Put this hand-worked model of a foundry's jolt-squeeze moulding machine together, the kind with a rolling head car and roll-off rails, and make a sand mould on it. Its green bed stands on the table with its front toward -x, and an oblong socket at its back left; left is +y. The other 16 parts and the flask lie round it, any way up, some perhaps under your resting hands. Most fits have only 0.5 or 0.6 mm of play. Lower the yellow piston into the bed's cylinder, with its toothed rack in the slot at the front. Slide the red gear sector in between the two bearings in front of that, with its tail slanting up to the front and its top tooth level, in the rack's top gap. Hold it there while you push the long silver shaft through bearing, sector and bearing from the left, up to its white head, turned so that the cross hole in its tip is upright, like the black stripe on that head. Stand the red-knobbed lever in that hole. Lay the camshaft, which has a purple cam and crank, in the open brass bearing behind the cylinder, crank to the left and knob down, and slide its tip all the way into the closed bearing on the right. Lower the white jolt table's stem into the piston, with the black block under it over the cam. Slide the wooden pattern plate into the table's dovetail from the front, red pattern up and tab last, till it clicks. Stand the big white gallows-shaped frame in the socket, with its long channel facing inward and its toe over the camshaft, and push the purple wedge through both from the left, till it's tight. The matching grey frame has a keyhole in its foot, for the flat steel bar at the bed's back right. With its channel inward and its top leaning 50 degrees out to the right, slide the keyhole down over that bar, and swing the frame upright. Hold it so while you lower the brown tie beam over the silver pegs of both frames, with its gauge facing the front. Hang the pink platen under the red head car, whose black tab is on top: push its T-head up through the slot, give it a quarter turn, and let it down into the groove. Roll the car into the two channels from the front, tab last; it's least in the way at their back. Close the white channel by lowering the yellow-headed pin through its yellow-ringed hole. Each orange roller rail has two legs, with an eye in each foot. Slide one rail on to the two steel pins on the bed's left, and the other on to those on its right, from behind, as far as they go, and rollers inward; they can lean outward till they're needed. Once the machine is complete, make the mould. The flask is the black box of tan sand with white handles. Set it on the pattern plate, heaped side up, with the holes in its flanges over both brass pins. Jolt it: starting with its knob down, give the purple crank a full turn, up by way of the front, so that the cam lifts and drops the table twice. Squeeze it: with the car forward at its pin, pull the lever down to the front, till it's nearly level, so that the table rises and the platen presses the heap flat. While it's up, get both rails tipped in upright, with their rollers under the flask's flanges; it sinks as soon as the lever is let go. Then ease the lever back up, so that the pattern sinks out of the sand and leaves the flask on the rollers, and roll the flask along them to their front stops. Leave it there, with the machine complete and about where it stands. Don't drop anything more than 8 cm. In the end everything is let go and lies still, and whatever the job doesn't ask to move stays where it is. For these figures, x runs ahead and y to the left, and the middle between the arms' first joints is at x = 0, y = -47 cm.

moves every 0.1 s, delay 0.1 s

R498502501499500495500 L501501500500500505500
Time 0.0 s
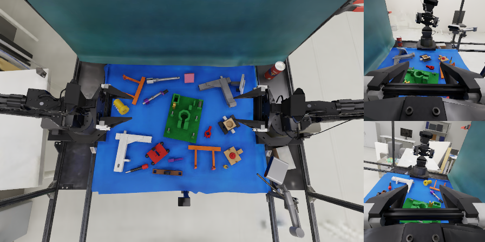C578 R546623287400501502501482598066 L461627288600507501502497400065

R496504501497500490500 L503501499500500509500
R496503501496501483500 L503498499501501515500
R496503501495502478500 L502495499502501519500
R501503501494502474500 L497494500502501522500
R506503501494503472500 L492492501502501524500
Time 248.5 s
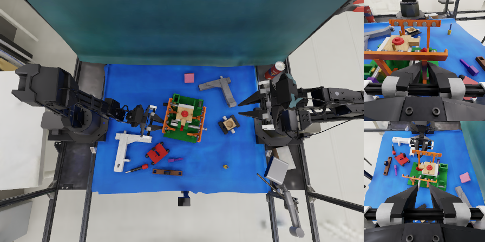C578 R551627287418558502502499600023 L487678281596522483483500401009

L497501490500503500492
L497501490
L497500490
L497500490500503500492
L497501493
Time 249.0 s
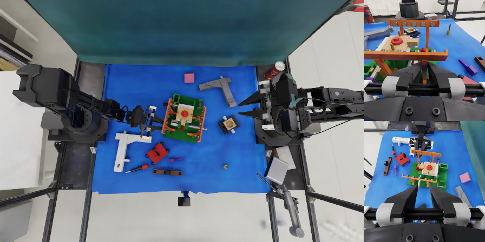C578 R551627287418558502502499600023 L487678279596522482482500402009

L499500497
L499500497
L499501497
L499500497
L499500497
L499500498
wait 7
L500500500500500500514
L501500500500500500515
L500500501500500500511
L501502506
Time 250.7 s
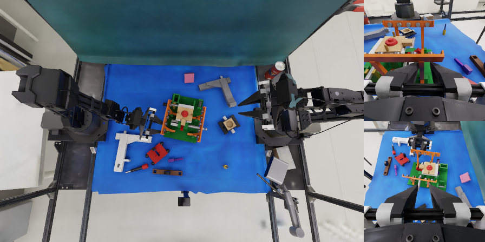C578 R551627287418558502502499600023 L486678277595521479479500402022

L501501506
L502500506
L501501505
L501502504
L501501504
L501500503
L501501503
hold
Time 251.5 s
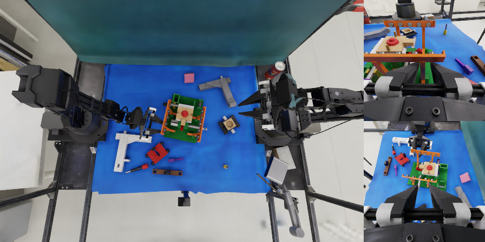C578 R551627287418558502502499600023 L486678278596521480480500402022

hold
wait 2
L490498502
L480495505
L473486507501499498500
L473479508502499497500
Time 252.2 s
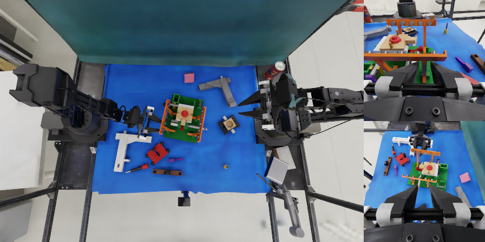C578 R551627287418558502502499600023 L483677280596522481481500402022

L484472505503500495500
L493470503504500495500
L499463504506499493500
L500457503507499492500
L515454514508495495500
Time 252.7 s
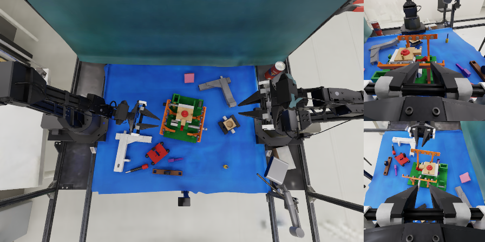C578 R551627287418558502502499600023 L479663283598514484483507402022

L530455525509491499500
L546465537508488506500
L554475544506486510500
L556487547503485514500
L555494546501486516500
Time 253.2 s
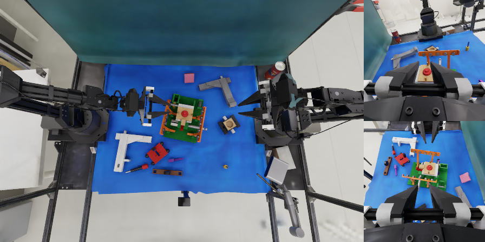C578 R551627287418558502502499600023 L497648298597524503499518402022

L551500546499486517500
L548504545498487517500
L544508542496488518500
L541511541495489518500
L537515537494490518500
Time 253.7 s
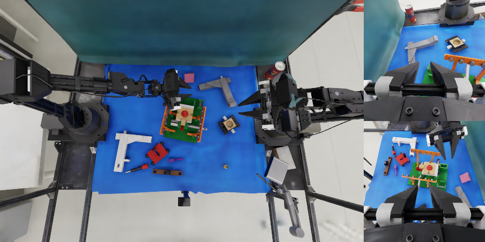C578 R551627287418558502502499600023 L517653317583551520514516402022

L534516535493491517500
L530518531492492517500
L527517530492493517500
L523519526491494517500
L519518524490494516500
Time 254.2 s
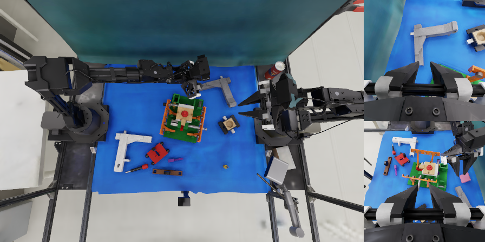C578 R551627287418558502502499600023 L528664330563574522522510403022

L515519520490496516500
L512518517489497516500
L508518514488498515500
L505520512488499515500
L504519509490499512500
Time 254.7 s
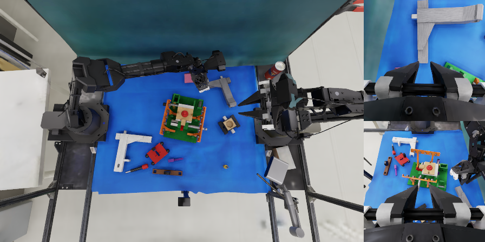C578 R551627287418558502502499600023 L532680339535593508527498404022

L502519506492500509500
L504513503496500504500
L506510500
L507499499
L508490499
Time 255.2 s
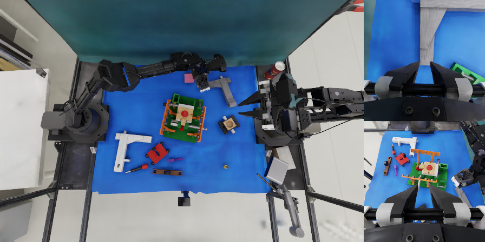C578 R551627287418558502502499600023 L531692341524597501529494404022

L508485499501501497500
L507485500501501497500
L506485498501501497500
L506485499501501497500
L505485499
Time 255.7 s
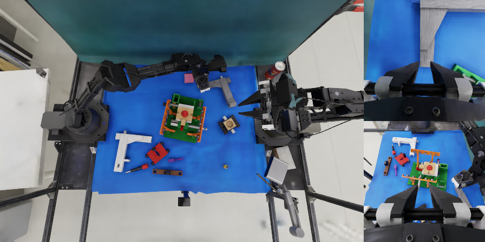C578 R551627287418558502502499600023 L532692341525597501529494404022

L504486499
L503489499
L503489500
L503491500
L501496499
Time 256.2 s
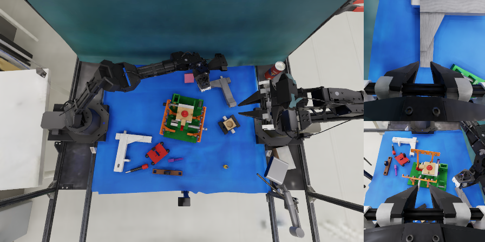C578 R551627287418558502502499600023 L532690341527596502528494404022

hold
hold
hold
hold
L502507498500500501528
L504512497500500501528
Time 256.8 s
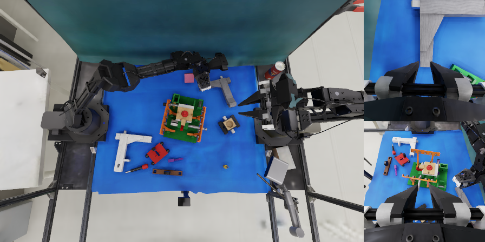C578 R551627287418558502502499600023 L533689341527596502528494404028

L505518497500500501516
L504524498
L502527500
L501526500
L500521500
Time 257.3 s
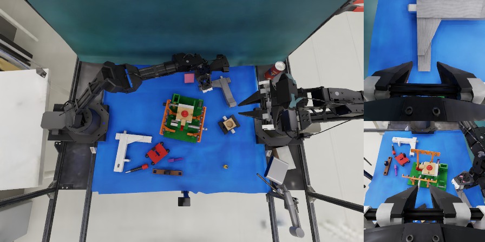C578 R551627287418558502502499600023 L535691341528596502527494404050

L500520499
L500522500
L500522500
L499521499
L500520499
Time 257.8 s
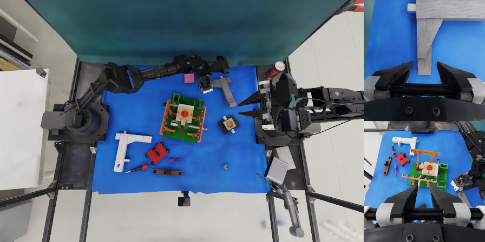C578 R551627287418558502502499600023 L536694341528596502527494404050

L499518500
L498517499
L498515500
L498515500
L498515500
L497516499
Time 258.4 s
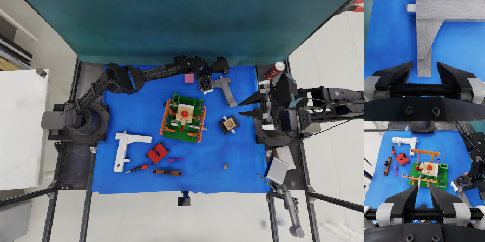C578 R551627287418558502502499600023 L536696341528596502527494404050

L498511499
L499507499
L499503500
L500502499
hold
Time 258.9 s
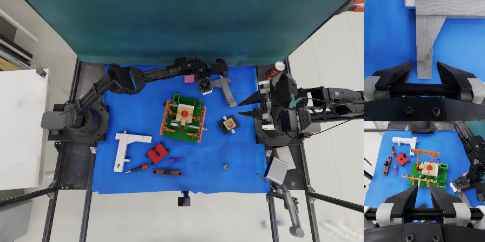C578 R551627287418558502502499600023 L536699341527596502528494404050

L500500500500500500460
L500500500500500500460
L500500499500501500464
L499500501500500500471
L499500500500500500471
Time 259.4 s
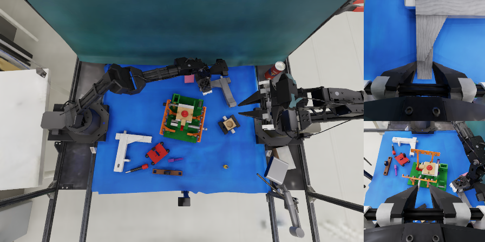C578 R551627287418558502502499600023 L536699341527596502528494404030

L500500500500500500471
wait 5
L500496500
L500492500
L500484500
L500476501
L502466501
L503459501
L505463502501500497490
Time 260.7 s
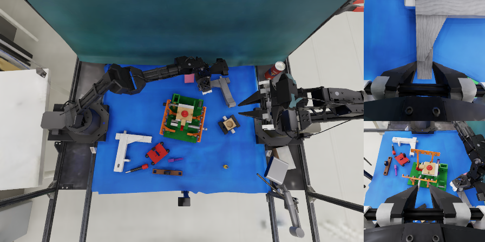C578 R551627287418558502502499600023 L534696340523597500528494404030

L506470502501500496490
L505478501501500496490
L504480501501500496490
L504480501501500496490
L504481501501499497490
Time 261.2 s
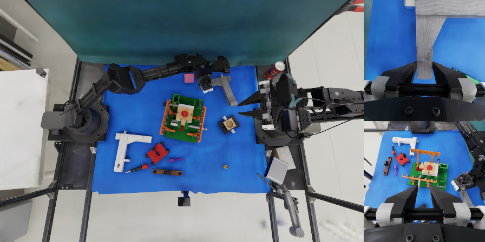C578 R551627287418558502502499600023 L535691340525597501527494404030

L502486501
L501493501
L501495500
L501497500
hold
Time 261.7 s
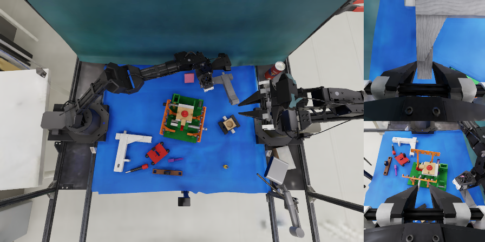C578 R551627287418558502502499600023 L535689340526597501528494404030

L501498500
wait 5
R492498507503501504508 L497490492499504501490
R486496513506503510508 L493481484497508502490
R478492520511504516505 L487467471495515503490
R474490522514503520500 L483461460494520504490
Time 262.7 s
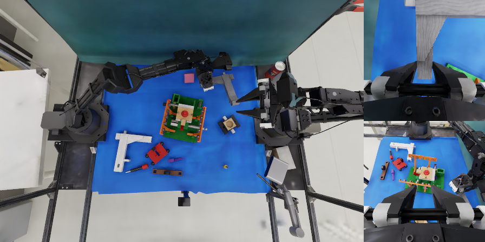C578 R547624291413548508505492600030 L534681337525597498520492402030

R474487519516501523500 L476457452492523505490
R477485515517498524500 L473456448490525504490
R483486503517494524500 L469462445484528502490
R487487495516491523500 L467467445480530501490
R493489486515487522500 L469472444474532497490
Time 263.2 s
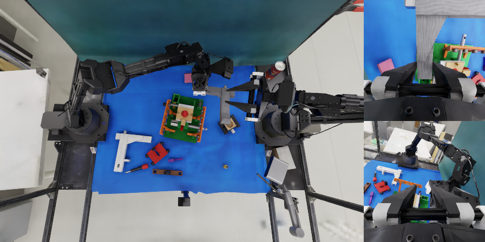C578 R538618296402515512508472596030 L525661318520595477484480403030

R498492479514485521500 L470475444469532493490
R503496475511484518500 L475478450465529488490
R506499474508484514500 L480477458463525485490
R508501479505488509500 L485474469462520481490
R507503484503491506500 L488469475462516478490
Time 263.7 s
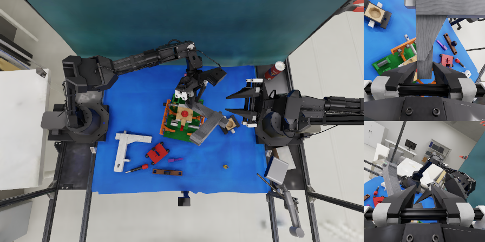C578 R538613286402484489497454589030 L514645294513567427433452444030

R505504491501495503500 L491469484466510478490
R502505497 L493472489470507480490
R501505500 L495480496477504485490
R501504502 L497486499482502489490
R501505502 L498495502488500495490
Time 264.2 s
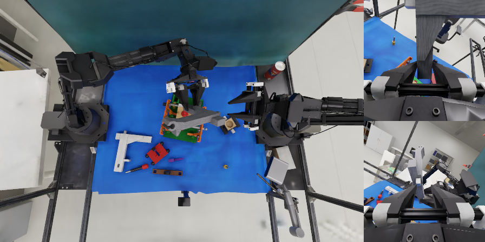C578 R539613283403481483494452588030 L511633288518534407414459469030

R501504502 L499501502493500499490
R501502501 L498505503495500501490
L499506503496500501490
L499506503496500501490
L499506503496500501490
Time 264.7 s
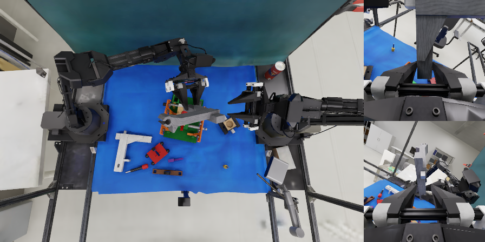C578 R539614284403482484494453588030 L511631288519528406412461471030

L499506503497500502490
L500506502497500502490
L501506502
L501506500
L501506500
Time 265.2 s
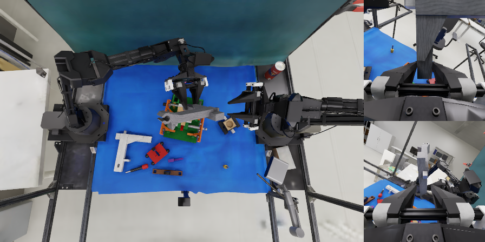C578 R539614284403482484494453588030 L511631289519525405413460472030

L501504500
hold
hold
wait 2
R492499499
R485498497
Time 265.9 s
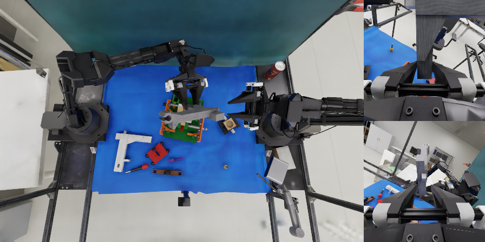C578 R539615284403482484494453588030 L511632289518525405413459473030

R485496496
R486493495
R487493496
R488492496
R490492495
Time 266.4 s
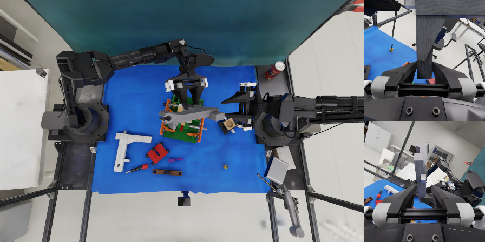C578 R533615284403483485494454589030 L511632289518525405413459473030

R490492496
R491492496
R493493496501499502500
R495494496
R495492496502499503500
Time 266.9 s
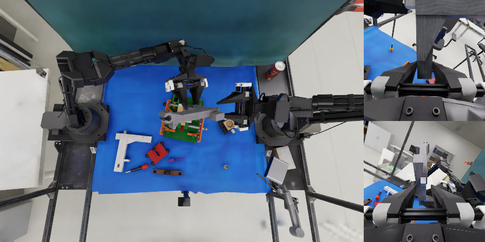C578 R530615283402483485494454589030 L511632289518525405413459473030

R497492496501499503500
R498492496501499503500
R498493496
R499493496
R499493497
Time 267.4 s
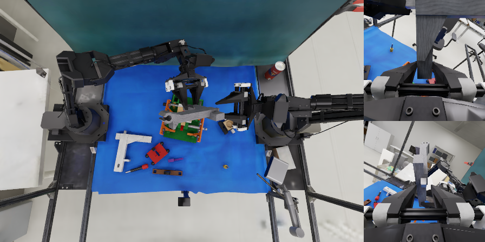C578 R529614283403483485495454589030 L511632289518525405413459473030

R499494497
R500494497
R500496499
hold
hold
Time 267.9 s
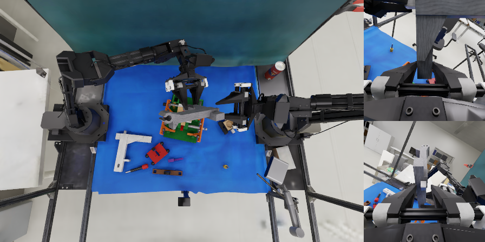C578 R529613283403481484495453588030 L511632289518525405413459473030

hold
hold
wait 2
R500500500500500499470
R500500500500500499470
R500500500500500500484
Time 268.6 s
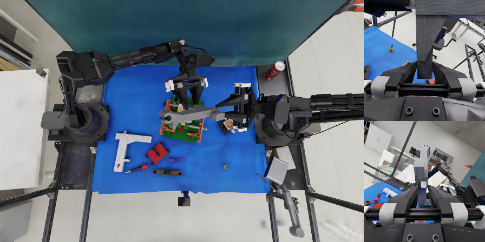C578 R529613282403481484494453588014 L511632289518525405413459473030

R500500501500500500489
R500500500500500500489
R500499500500500500489
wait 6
L499501500500500500516
L499501501500500500516
L500500499500500500513
hold
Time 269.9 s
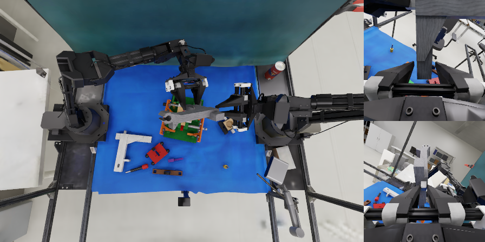C578 R529613282403482484494453588012 L511632289518525405413459473044

hold
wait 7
L498497512
L496493525
L490487525504498504500
L486483521507495507500
